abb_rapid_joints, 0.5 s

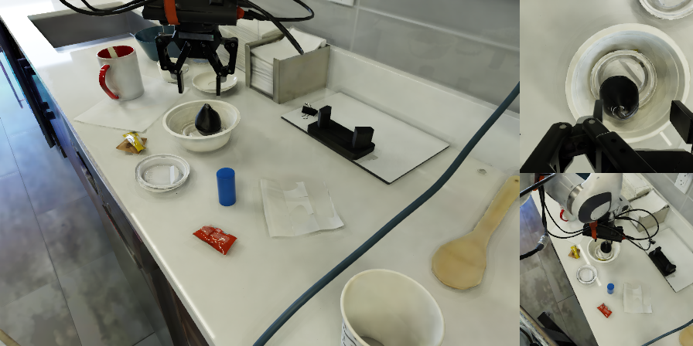R joints 2 9 -4 -127 4 134 -35, 532 -15 114, -5 4 -100, -50 86 6, 67. Camera 64 -426 406, 67 40 -63, 51 -86 -1
MoveAbsJ [1.7,9.1,-4.2,-126.6,3.6,133.5,-35.0], vmax, fine, tool0;
g_MoveTo 67.1;

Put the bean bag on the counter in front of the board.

MoveAbsJ [1.5,11.0,-3.8,-124.4,4.9,133.7,-37.2], vmax, fine, tool0;
g_MoveTo 67.4;
